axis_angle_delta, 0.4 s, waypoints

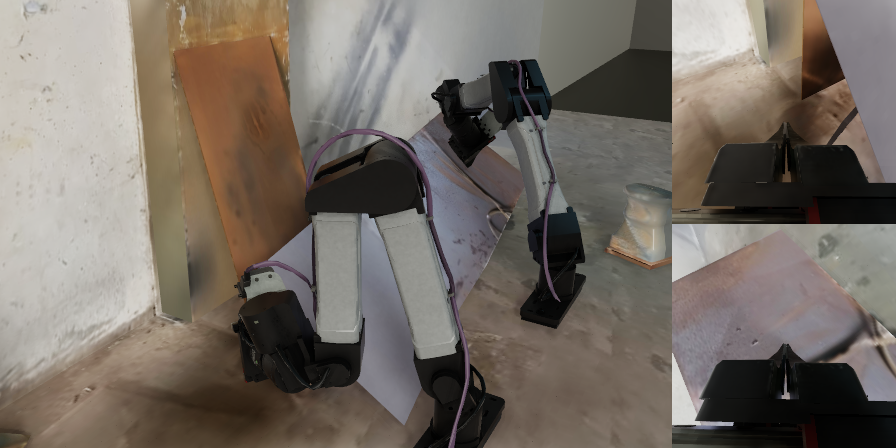R 353 -672 95, -9 -76 -65, -76 47 -45, 0. L 337 241 45, 84 -51 -19, -52 -86 2, 0. Camera -260 922 631, 50 -78 -39, -84 -54 -1

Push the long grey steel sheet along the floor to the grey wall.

right position: 2.6 1.0 -1.4; rotation: 0.53 -0.50 0.69 5.6
left position: -0.9 -3.0 0.3; rotation: 0.07 -0.22 -0.97 7.2
